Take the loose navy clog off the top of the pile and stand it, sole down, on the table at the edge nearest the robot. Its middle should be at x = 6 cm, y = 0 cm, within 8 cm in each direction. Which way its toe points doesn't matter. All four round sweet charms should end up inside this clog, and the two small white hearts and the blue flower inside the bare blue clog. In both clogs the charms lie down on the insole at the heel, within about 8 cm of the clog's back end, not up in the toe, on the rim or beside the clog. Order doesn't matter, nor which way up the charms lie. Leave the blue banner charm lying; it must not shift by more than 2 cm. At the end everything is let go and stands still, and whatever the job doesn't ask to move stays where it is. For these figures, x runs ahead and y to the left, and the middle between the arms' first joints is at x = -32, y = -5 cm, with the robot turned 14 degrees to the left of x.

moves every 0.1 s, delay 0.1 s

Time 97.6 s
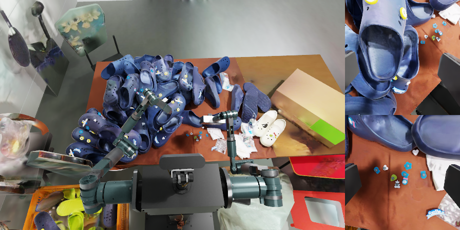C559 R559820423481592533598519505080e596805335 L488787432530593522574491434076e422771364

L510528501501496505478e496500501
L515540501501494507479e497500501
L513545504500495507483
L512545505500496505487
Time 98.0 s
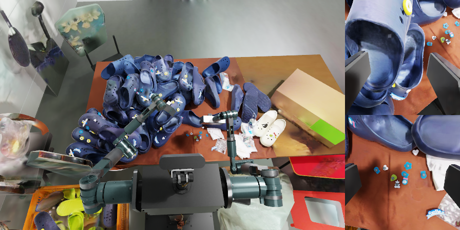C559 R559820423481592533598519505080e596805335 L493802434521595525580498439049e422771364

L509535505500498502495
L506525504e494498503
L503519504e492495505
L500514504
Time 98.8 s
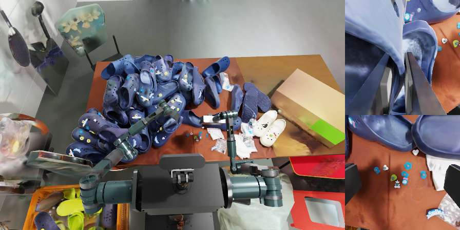C559 R559820423481592533598519505080e596805335 L497816436519595525581499441009e423772364

L500500500500500500492
L500500500500500500492
L500495499
L499491498
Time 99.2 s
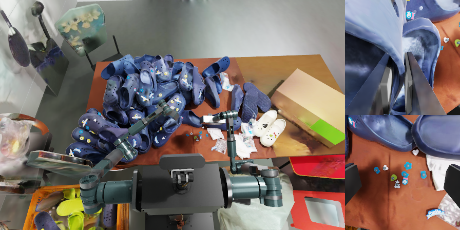C559 R559820423481592533598519505080e596805335 L497816436519595524581499441009e422772364

L499483496
L499476495e494488508
L499481496e494488508
L498487499
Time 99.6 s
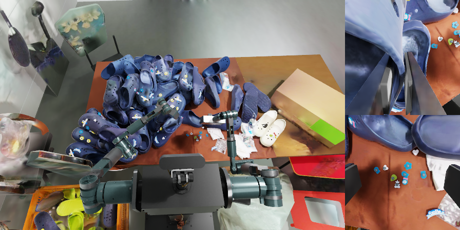C559 R559820423481592533598519505080e596805335 L497808433519595524581499441009e421770365

L500494499
hold
hold
hold
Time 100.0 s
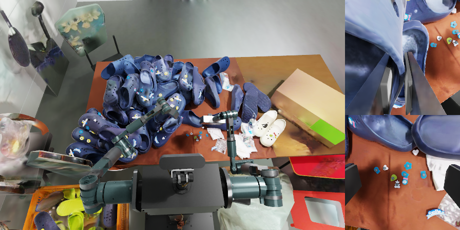C559 R559820423481592533598519505080e596805335 L497807433519595524581499441009e420769366

L502500493500501500492
L503500486499502500492
L507500469499504500492
L511500455499505500492
L514501445498507499492
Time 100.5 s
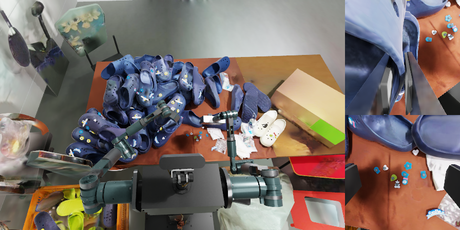C559 R559820423481592533598519505080e596805335 L500806421520595522578499437009e420773364

L515502439497508499492
L516503438497508499492
L516503438497509499492
L517510440496512499492e513524479
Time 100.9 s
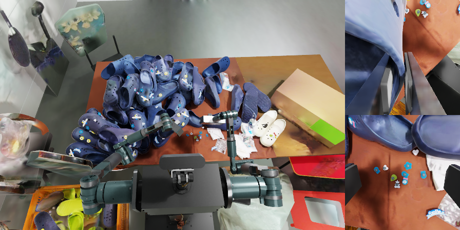C559 R559820423481592533598519505080e596805335 L507807395524596516569495428009e422781358

L518517442495515499492e514526476
L516532451493520499492
L515543462492525498492
L510551479491526498492
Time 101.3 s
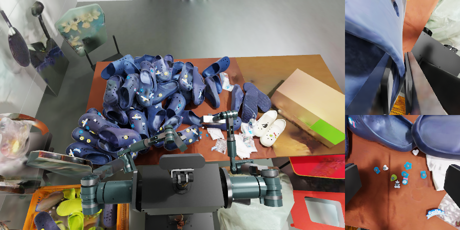C559 R559820423481592533598519505080e596805335 L516819374529596499543486411009e425789350

L507557492491527499492e505512486
L504554497493522499492e512511485
L505549496493517499492
L503537498496510500492
